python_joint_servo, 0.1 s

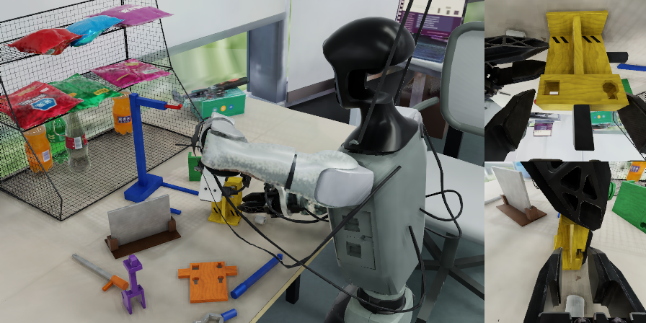R joints -7 -19 42 -25 20 20 -35, 280 -18 42, 93 25 -27, 26 -97 1, 27. L joints -107 43 -98 10 97 -39 26, 321 -11 92, 14 -51 -85, 96 27 0, 81. Camera -261 819 710, 48 -73 -49, -84 -55 0
right.servo_j([-0.117, -0.329, 0.734, -0.428, 0.356, 0.355, -0.605])
right.gripper.move(0.027)
left.servo_j([-1.875, 0.752, -1.711, 0.167, 1.692, -0.686, 0.459])
left.gripper.move(0.081)

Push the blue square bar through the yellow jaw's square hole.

left.servo_j([-1.870, 0.752, -1.710, 0.164, 1.686, -0.693, 0.448])
left.gripper.move(0.082)
